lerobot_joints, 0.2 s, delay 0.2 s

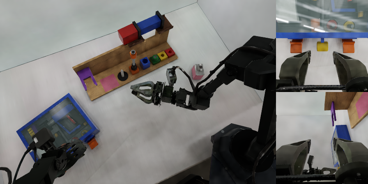R joints 10 30 56 -34 -84 92, 365 -90 159, 70 71 -6, -6 -2 -100, 45. L joints -17 3 49 5 31 -31, 280 220 92, 14 2 -99, 17 -98 0, 48. Camera 153 15 763, 31 -17 -94, -51 -86 -1
{"right_j1.pos": 10.1, "right_j2.pos": 30.1, "right_j3.pos": 56.1, "right_j4.pos": -34.2, "right_j5.pos": -84.4, "right_j6.pos": 92.1, "right_grip.pos": 66, "left_j1.pos": -16.8, "left_j2.pos": 3.0, "left_j3.pos": 48.7, "left_j4.pos": 4.9, "left_j5.pos": 30.8, "left_j6.pos": -31.4, "left_grip.pos": 70}

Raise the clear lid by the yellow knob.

{"right_j1.pos": 10.7, "right_j2.pos": 32.6, "right_j3.pos": 53.9, "right_j4.pos": -38.2, "right_j5.pos": -85.1, "right_j6.pos": 92.9, "right_grip.pos": 65, "left_j1.pos": -16.8, "left_j2.pos": 3.0, "left_j3.pos": 48.7, "left_j4.pos": 4.9, "left_j5.pos": 30.8, "left_j6.pos": -31.4, "left_grip.pos": 71}
